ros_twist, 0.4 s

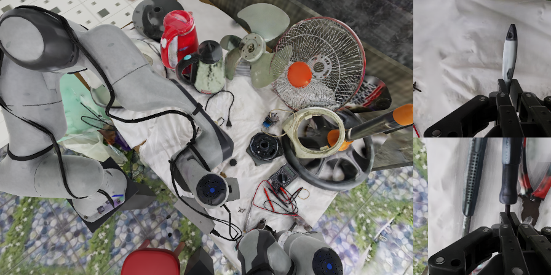R 327 -309 61, 0 1 -100, -14 99 1, 6. L 270 -34 70, 1 1 -100, -10 100 1, 10. Camera 241 -52 875, 21 22 -95, 71 -70 0

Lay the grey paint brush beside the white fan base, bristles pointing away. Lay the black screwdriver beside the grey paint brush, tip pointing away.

right_twist: {linear: {x: 0.001, y: -0.001, z: 0.002}, angular: {x: 0.00, y: 0.00, z: 0.00}}
right_gripper: {position: 0.000}
left_twist: {linear: {x: 0.000, y: 0.000, z: 0.000}, angular: {x: 0.00, y: 0.00, z: 0.00}}
left_gripper: {position: 0.000}
